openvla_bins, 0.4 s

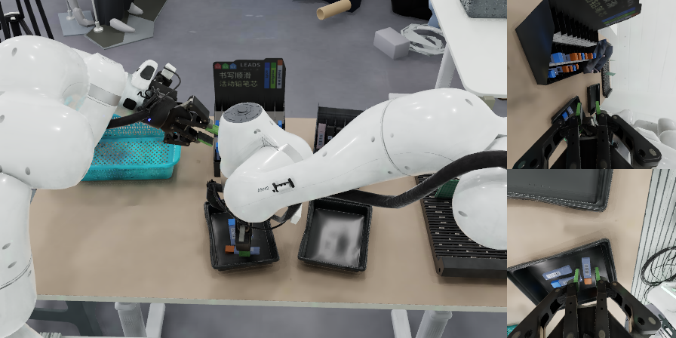R -17 159 1216, 1 74 67, -8 67 -74, 29. L -90 -73 1261, 85 38 37, 53 -57 -63, 27. Camera 968, 0 -74 -68

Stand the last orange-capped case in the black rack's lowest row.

128 133 132 128 128 128 92 128 128 128 128 128 128 83
